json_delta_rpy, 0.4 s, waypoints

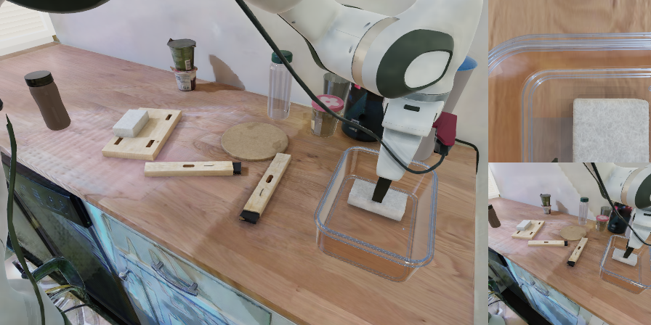R 525 -365 60, -1 0 -100, -100 0 1, 73. Camera 1 -349 468, 68 40 -62, 49 -87 -1

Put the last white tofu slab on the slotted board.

{"arm": {"position": {"x": 0.8, "y": -0.9, "z": -33.4}, "rotation": {"roll": 0.0, "pitch": -0.1, "yaw": 0.1}, "grip": 0.93}}
